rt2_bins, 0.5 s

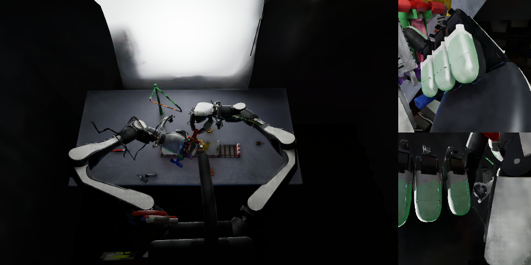R 420 7 145, -74 49 -45, -53 -85 -5, 16, tips 31 87 67, 35 47 74, 15 70 -3, 30 67 -19, 44 66 -31. L 379 83 137, 53 -31 -79, -50 -86 0, 16, tips 8 -95 84, 7 -52 87, 16 -80 19, 36 -79 13, 54 -79 7. Camera -132 25 1203, 46 -3 -89, -1 -100 2

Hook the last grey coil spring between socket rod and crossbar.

0 128 128 128 128 128 128 255 128 128 128 128 128 128 128 128 128 128 128 128 128 128 128 127 127 125 108 116 128 255 128 128 128 128 128 128 128 128 128 128 128 128 128 128 128
